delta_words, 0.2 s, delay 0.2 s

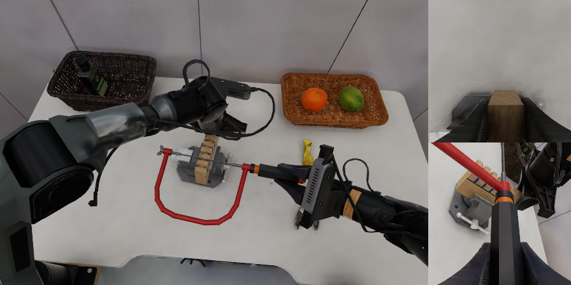R 141 511 222, -71 41 57, 16 -70 70, 24. L -2 578 379, 6 94 34, 97 2 -23, 26. Camera 699, 0 86 50, 100 0 0

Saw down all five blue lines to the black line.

R down 7 away 1 tipaway 0 close 24 L close 26
